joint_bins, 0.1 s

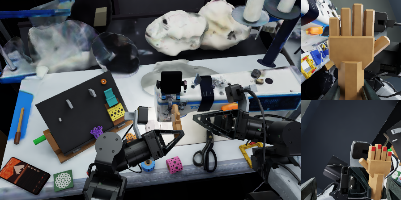R joints -2 46 20 58 -73 90, 192 -54 316, 27 95 15, 53 -2 -85, 78. L joints -18 40 20 21 54 -66, 183 4 264, 29 -96 1, -41 -11 90, 21. Camera -95 109 820, 58 -7 -81, -13 -99 0

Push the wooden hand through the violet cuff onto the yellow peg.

129 127 128 126 129 127 204 127 131 128 134 129 126 21
